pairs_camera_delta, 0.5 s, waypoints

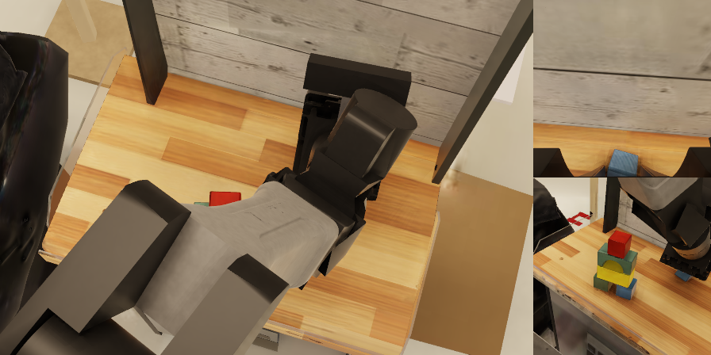R 79 -23 801, 17 -46 87, 98 20 -8, 38. Camera 753, 0 -36 -93

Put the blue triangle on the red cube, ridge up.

grip=-16
